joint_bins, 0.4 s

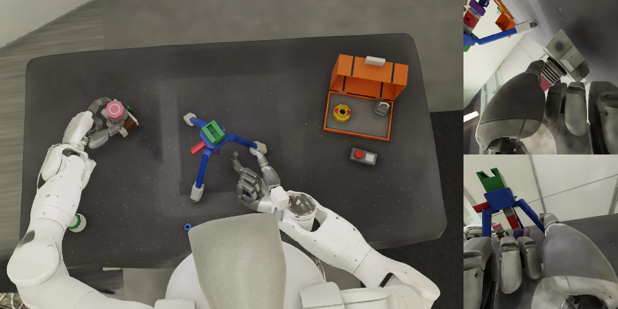R joints 9 -39 46 108 54 -9 -3, 426 -40 139, 84 30 46, 5 -87 48, 35, tips -49 -75 197, -46 -116 195, -23 -77 97, -4 -81 91, 15 -88 82. L joints 61 -53 1 58 -49 -10 22, 582 300 86, 35 -77 -53, 91 42 -2, 43, tips -47 72 199, -46 127 199, -21 75 100, -1 76 94, 18 83 84. Camera 75 26 1538, 24 -2 -97, -10 -100 0

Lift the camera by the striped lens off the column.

128 128 128 128 128 128 128 100 128 128 128 128 128 128 128 128 128 128 128 128 128 128 128 127 128 128 128 129 127 128 79 128 128 128 128 128 128 128 128 128 128 128 128 128 128 128
